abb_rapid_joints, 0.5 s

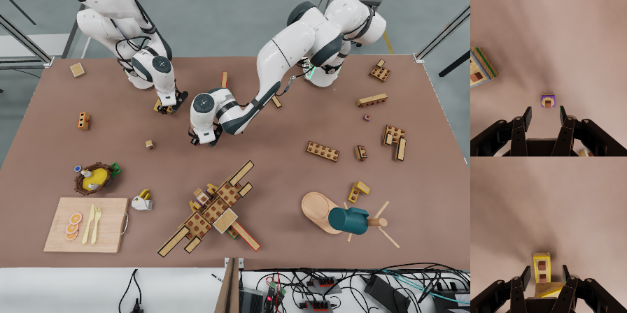R joints -3 -1 45 -166 -15 151 -6, 211 -360 35, -8 -27 -96, 89 -45 5, 60. L joints -46 59 -18 -64 4 129 -122, 408 -169 70, -11 -24 -96, 91 -41 0, 52. Camera 827 28 939, -34 -2 -94, 0 100 -2
T_ROB_R: MoveAbsJ [-2.8,-1.5,45.4,-166.3,-14.9,150.7,-6.2], vmax, fine, tool0;
T_ROB_R: g_MoveTo 60.1;
T_ROB_L: MoveAbsJ [-45.7,59.5,-18.0,-64.2,4.1,129.4,-122.3], vmax, fine, tool0;
T_ROB_L: g_MoveTo 52.5;

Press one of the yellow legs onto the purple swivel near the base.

T_ROB_R: MoveAbsJ [-3.8,5.1,43.1,-164.7,-21.1,153.2,-2.2], vmax, fine, tool0;
T_ROB_R: g_MoveTo 59.4;
T_ROB_L: g_MoveTo 52.9;
